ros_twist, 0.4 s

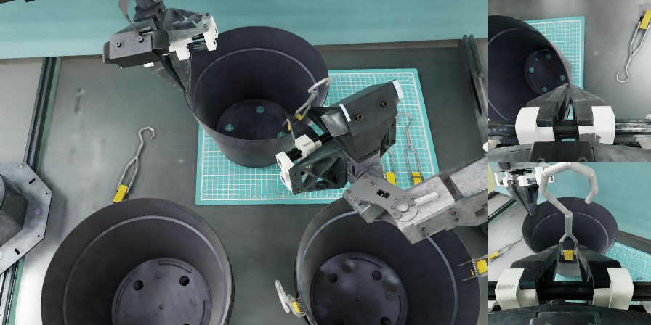R 53 -57 245, 82 44 -36, 47 -88 0, 23. L 167 120 179, -28 -23 -93, -1 97 -24, 1. Camera -275 16 767, 45 1 -89, -1 -100 -2

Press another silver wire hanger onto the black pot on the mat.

right_twist: {linear: {x: -0.009, y: -0.003, z: -0.024}, angular: {x: 0.02, y: -0.04, z: -0.02}}
right_gripper: {position: 0.000}
left_twist: {linear: {x: 0.000, y: 0.000, z: 0.000}, angular: {x: 0.00, y: 0.00, z: 0.00}}
left_gripper: {position: 0.000}
